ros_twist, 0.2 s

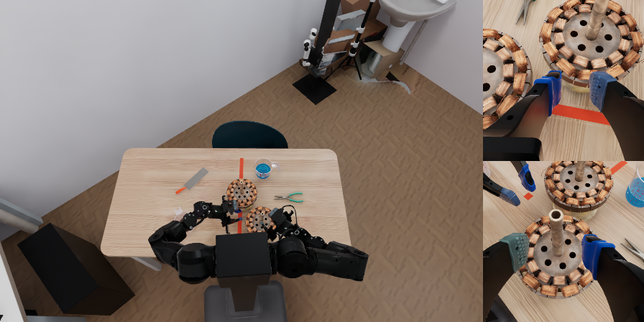R 204 -109 199, 62 53 -58, 66 -75 1, 51. L 247 7 143, 7 -82 -57, -100 -9 0, 27. Camera -161 -8 1370, 48 -1 -88, -6 -100 -2

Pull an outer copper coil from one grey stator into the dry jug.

right_twist: {linear: {x: 0.030, y: 0.030, z: -0.056}, angular: {x: 0.00, y: 0.01, z: -0.01}}
right_gripper: {position: 0.044}
left_twist: {linear: {x: 0.000, y: 0.000, z: 0.000}, angular: {x: 0.00, y: 0.00, z: 0.00}}
left_gripper: {position: 0.026}
